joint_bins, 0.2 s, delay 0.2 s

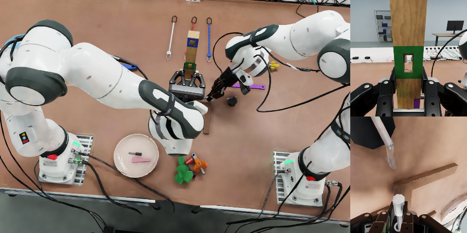R joints 28 23 12 -133 64 137 83, 298 -112 48, -40 54 -74, -87 3 49, 17. L joints -58 19 -31 -128 100 85 -144, 290 -2 305, 100 -6 1, -6 -100 0, 37. Camera -283 21 1153, 39 2 -92, 8 -100 1

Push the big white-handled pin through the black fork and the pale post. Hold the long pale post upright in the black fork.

127 128 129 128 127 128 128 0 128 130 128 129 128 126 127 0
